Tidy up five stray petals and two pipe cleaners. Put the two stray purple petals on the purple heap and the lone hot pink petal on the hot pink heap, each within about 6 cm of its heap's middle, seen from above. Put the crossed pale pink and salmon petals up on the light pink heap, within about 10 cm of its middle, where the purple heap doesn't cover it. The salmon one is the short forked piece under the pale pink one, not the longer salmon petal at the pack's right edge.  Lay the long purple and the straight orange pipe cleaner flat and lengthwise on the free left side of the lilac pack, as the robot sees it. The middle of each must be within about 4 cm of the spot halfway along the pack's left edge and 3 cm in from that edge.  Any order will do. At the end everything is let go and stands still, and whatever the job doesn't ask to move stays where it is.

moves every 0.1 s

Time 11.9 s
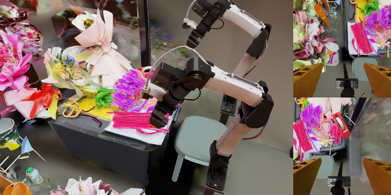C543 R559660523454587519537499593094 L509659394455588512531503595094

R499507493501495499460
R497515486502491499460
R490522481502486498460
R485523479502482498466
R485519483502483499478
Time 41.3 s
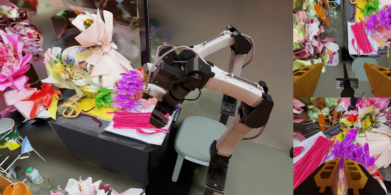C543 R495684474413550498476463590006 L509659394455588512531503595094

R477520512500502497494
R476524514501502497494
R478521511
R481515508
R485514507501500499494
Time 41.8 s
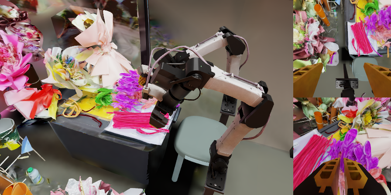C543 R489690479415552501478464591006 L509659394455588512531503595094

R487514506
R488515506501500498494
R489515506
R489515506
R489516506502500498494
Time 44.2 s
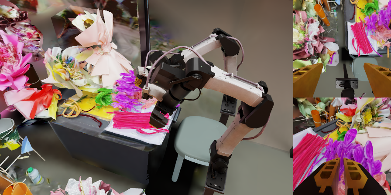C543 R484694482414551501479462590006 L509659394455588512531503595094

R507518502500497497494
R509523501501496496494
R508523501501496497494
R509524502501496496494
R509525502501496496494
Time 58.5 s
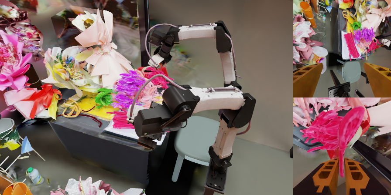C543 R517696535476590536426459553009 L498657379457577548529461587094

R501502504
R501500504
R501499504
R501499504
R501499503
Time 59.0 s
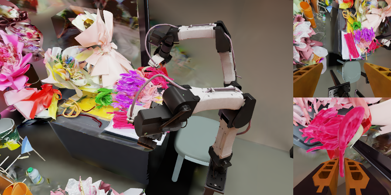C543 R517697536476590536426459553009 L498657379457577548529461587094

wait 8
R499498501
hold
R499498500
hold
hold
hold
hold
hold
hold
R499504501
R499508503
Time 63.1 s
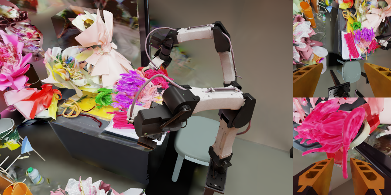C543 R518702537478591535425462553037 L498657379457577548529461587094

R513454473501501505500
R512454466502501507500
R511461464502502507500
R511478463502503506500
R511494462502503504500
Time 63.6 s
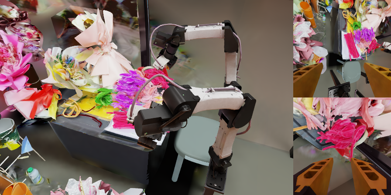C543 R524693523477591533424461552038 L498657379457577548529461587094

R510502460502503504500
R506498471502504505500
R506496472501510507500
R505497470500516509500
R504495476499515509500
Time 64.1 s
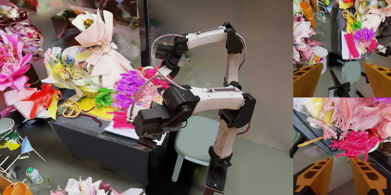C543 R527699509479592534426463556038 L498657379457577548529461587094

R503494482498519510500
R502493487498523511500
R501493487497526512486
R501495487496527512486
R502496490496528511493
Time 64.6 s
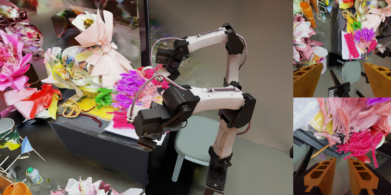C543 R528700503479591534447459575025 L498657379457577548529461587094

R502497491496528511500
R502498491496528510500
R502499492496528510500
R501500493496528510500
R500500493496528510500
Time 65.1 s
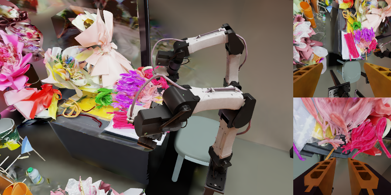C543 R529702500480591535479461590025 L498657379457577548529461587094

R501500493496528509500
R501500493496527509500
R500499493496527510500
R499498493496527510500
R499499493496527510500
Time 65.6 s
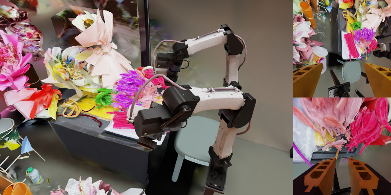C543 R530704498483592536511466593025 L498657379457577548529461587094

R499499493496528510500
R499498493495528510500
R499498492495527510500
R498499492495527510500
R498500492495527510500
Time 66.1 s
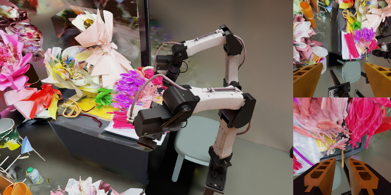C543 R531706495486592535544474586025 L498657379457577548529461587094

R498502492495527510500
R498502492496527510500
R499503492496527510500
R499505492496527510500
R499507492496527509500
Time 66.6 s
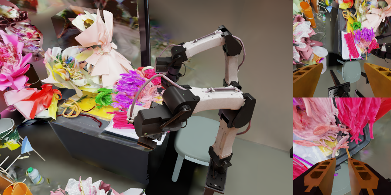C543 R531708493487593535571484569025 L498657379457577548529461587094

R499507492496527509500
R499510491496526509500
R498511490496526509500
R499508492497519507500
R499507493498512505500
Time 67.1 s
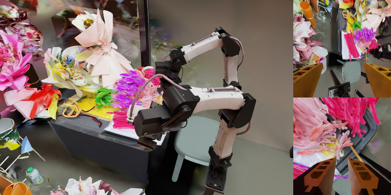C543 R531713489489594533588494547025 L498657379457577548529461587094

R498506493499506503500
R498506493500503502500
R498507493
R498507494
R498506494
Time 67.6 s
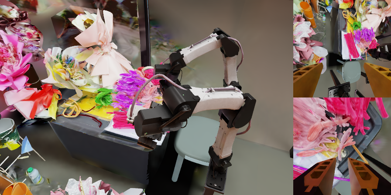C543 R530717488489594532589496544025 L498657379457577548529461587094

R499505494
R499502495
R499500496
R499499497
R499498497
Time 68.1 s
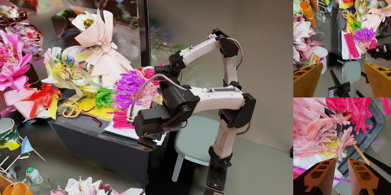C543 R530718487489594532590495544025 L498657379457577548529461587094

R499498497
R499498498
hold
hold
R499498501
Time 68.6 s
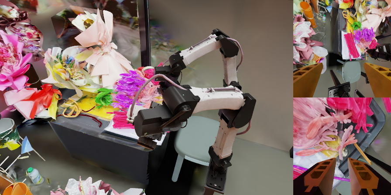C543 R530718486489594532590496544025 L498657379457577548529461587094

R499498501
hold
hold
hold
hold
R499508497501498500500
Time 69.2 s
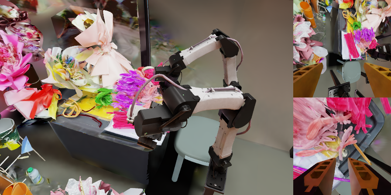C543 R530718487488594533590496544025 L498657379457577548529461587094

R498516494501497500500
R500516495501497499500
R504519498501498497500
R503517499
R504514500
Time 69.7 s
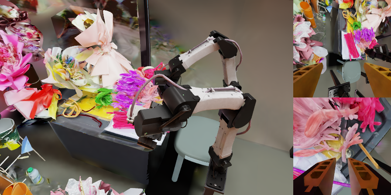C543 R528723485486593534589497545025 L498657379457577548529461587094

R505514500
R504513501
R504514501
R504512501
R504511501
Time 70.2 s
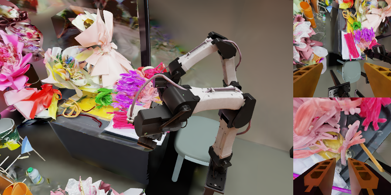C543 R528726485486593534589497545025 L498657379457577548529461587094

R503512501
R504513501
R505513501
R505509501
R504506501
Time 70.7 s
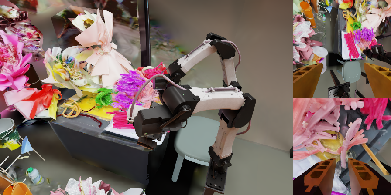C543 R528729485486593534589497545025 L498657379457577548529461587094

R503505501
R503505501
R503505501
R503504501
R502502500
R501501500
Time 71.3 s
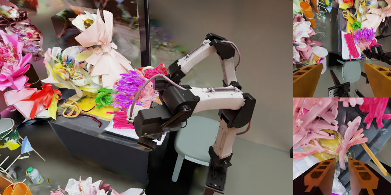C543 R529730485487593534589496546025 L498657379457577548529461587094

hold
hold
hold
hold
R500500500500499500474
R500500500500500500474
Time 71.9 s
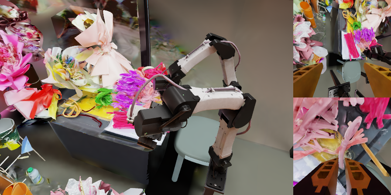C543 R529730485487593534589495546011 L498657379457577548529461587094

R500500500500500500489
R500499500500500500489
R500500500500500500489
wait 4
R497490500499500503490
R495480499499500506490
R498473494499501505490
R501466489499501505490
R504463483499501505490
R502461479498502507490
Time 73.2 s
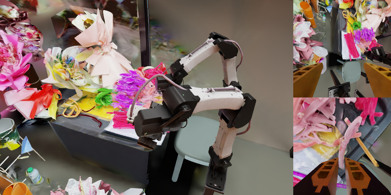C543 R533726483490593534587492548011 L498657379457577548529461587094

R499452487499500509490
R495443496501497511490
R489449505504492513490
R486459508507486514490
R488471511509481511490
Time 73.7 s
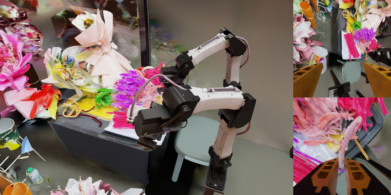C543 R532712481477590536583500555011 L498657379457577548529461587094

R493480513511479508490
R495483514512478507490
R495483514512478507490
R495482515512478507490
R495482516513478506490
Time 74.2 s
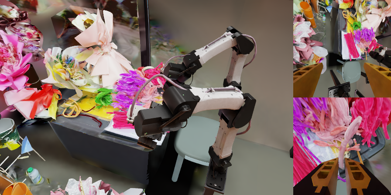C543 R528709485456582537565500576011 L498657379457577548529461587094

R495483515513478506490
R494484513513478506490
R493484512513478506490
R493485511513477505490
R491484510512476505490
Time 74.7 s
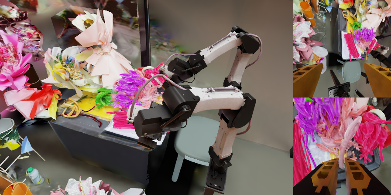C543 R524706492439571536543492590011 L498657379457577548529461587094

R489483508512476505490
R483478507511475506490
R479474506511475507490
R471462504508480508490
R464453500505484508490
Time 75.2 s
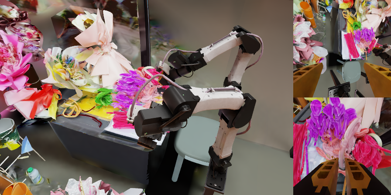C543 R515699497426561528521482596011 L498657379457577548529461587094

R467467502502489506490
R478490505500494502490
R490511507499497498490
R492510506499498498490
R492503505
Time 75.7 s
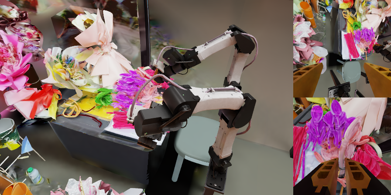C543 R509700499426562526516479596011 L498657379457577548529461587094

R494502504
R495501503498499501490
R498504502
R499506502
R500507503497499499490
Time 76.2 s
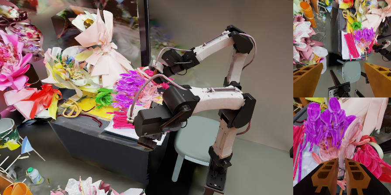C543 R508701501426562527517478596011 L498657379457577548529461587094

R500508503
R500507502498499499490
R500504500
hold
hold
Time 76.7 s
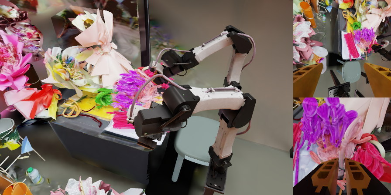C543 R509704501427563527517478596011 L498657379457577548529461587094

hold
R498504501
R497508503499499502490
R498511504
R500510502
R500507502
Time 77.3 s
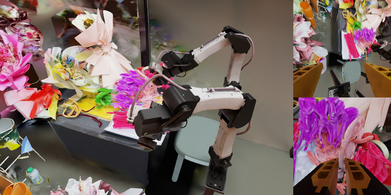C543 R508706503426562526517479596011 L498657379457577548529461587094

R498506503500500501490
R498508504
R499510503
R500507502
R500503501
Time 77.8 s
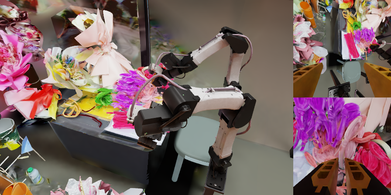C543 R507709503426561527517479596011 L498657379457577548529461587094

R500501501500499501517
R500501501500499501517
R501501501499500500513
hold
hold
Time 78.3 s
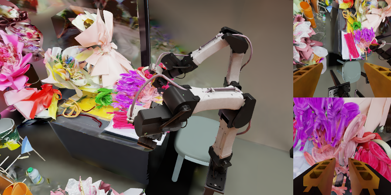C543 R507709504425561526517479596027 L498657379457577548529461587094

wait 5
R499490496500499503500
R498480492500498505500
R509477491500499503500
R519473492500501501500
R521465493502497500500
R518462493504491499500
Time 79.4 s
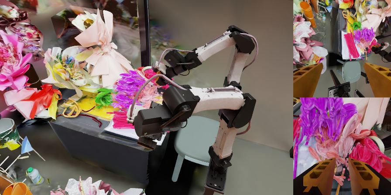C543 R513705503428564526515479597027 L498657379457577548529461587094

R511469495507486496500
R504473496508482495500
R499479498509480494500
R500483498509479493500
R499486497509478492500
